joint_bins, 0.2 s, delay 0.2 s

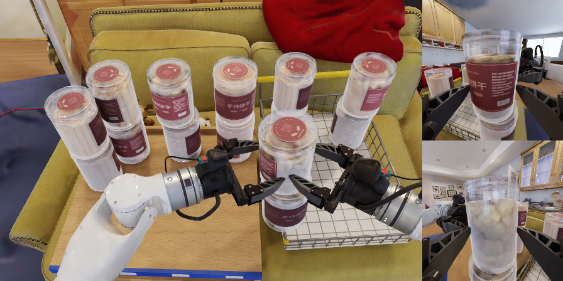R joints -101 -56 115 -116 39 25 60, 432 -160 388, 57 82 -1, 82 -57 0, 87. L joints 72 -59 -65 -112 -39 23 -36, 442 -90 379, 32 -95 -2, -95 -32 1, 87. Camera 4 -1 966, 65 4 -76, 1 -100 -4

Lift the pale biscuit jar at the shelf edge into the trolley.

132 135 135 153 129 118 139 254 108 104 145 162 137 119 124 254
